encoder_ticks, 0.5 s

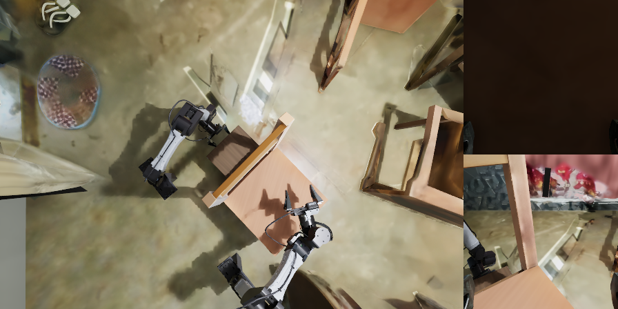R joints 5 102 69 22 -58 -9, 459 -125 603, 44 89 -10, 90 -45 -2, 98. L joints 18 171 97 -37 67 -53, 383 271 152, 15 -92 -36, 97 7 22, 98. Camera 289 88 1667, 5 6 -100, 77 -63 0
2105,3210,2828,2299,1390,1944,98,2252,3998,3148,1632,2813,1442,98

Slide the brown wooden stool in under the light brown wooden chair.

2105,3210,2828,2299,1390,1944,98,2228,4013,3168,1587,2849,1475,98
